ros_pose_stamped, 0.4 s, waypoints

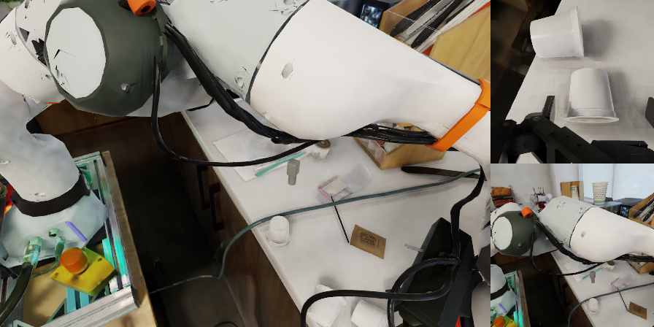R 422 -495 19, -16 48 -86, 94 34 2, 87. Camera 170 -541 483, 34 66 -67, 89 -46 0
pose: {position: {x: 0.4222, y: -0.4947, z: 0.0190}, orientation: {x: -0.552, y: -0.792, z: -0.157, w: 0.210}}
gripper: {position: 0.0871}

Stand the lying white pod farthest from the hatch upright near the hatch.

pose: {position: {x: 0.4101, y: -0.4939, z: 0.0182}, orientation: {x: -0.548, y: -0.797, z: -0.143, w: 0.212}}
gripper: {position: 0.0473}
